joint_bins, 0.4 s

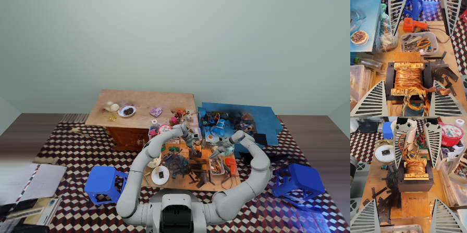R joints 71 -62 -156 -73 59 16 66, 501 -321 299, 4 57 -82, 100 -9 -2, 119. L joints -52 -7 128 -50 -80 24 -50, 542 -202 278, -5 -46 -89, -100 9 1, 98. Camera -69 18 1460, 65 -2 -76, -1 -100 2

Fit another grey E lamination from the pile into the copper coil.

128 128 128 128 128 128 128 255 128 127 128 129 128 128 128 242
